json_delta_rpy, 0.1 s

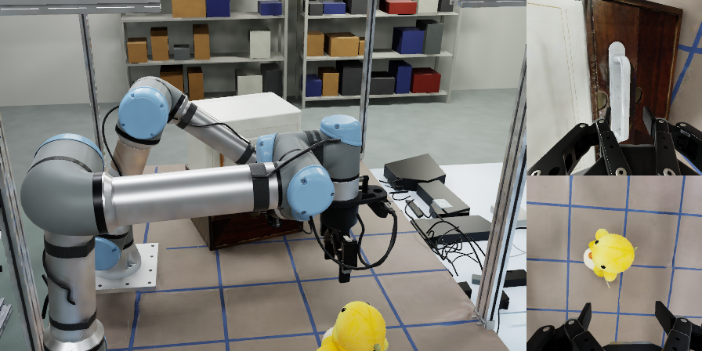R 535 -220 344, 1 -2 -100, 7 -100 2, 87. L 472 421 172, -23 88 -42, 11 -41 -91, 49. Camera 256 -1149 988, 12 90 -41, 99 -13 0

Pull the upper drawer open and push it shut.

{"right": {"grip": 1.00}, "left": {"position": {"x": -0.9, "y": 4.8, "z": -1.9}, "grip": 0.43}}
